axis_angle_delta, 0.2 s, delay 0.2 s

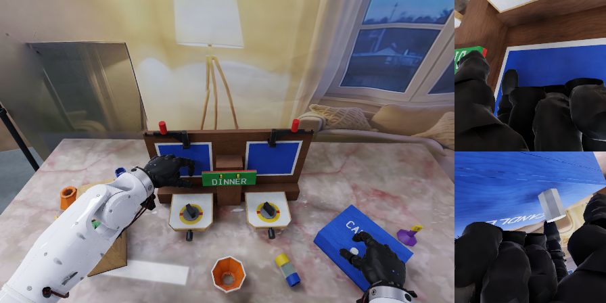R 382 -327 91, 69 53 -50, -61 79 0, 33, tips -18 -128 181, -15 -174 184, -18 -134 104, -4 -136 98, 14 -135 95. L 535 110 168, 5 -87 -49, 100 5 0, 23, tips 12 137 194, 12 171 182, 1 131 108, 14 131 99, 30 132 94. Camera 84 -9 723, 71 2 -70, 3 -100 0

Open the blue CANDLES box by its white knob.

right position: -0.4 -0.6 -1.1; rotation: -0.38 0.65 0.66 0.3; gripper: 3.6; thumb: 0.0 0.0 0.0; index: 0.0 0.0 0.0
left position: 0.0 0.0 0.0; rotation: 0.01 -1.00 0.02 0.1; gripper: 2.5; thumb: 0.0 0.0 0.0; index: 0.0 0.0 0.0
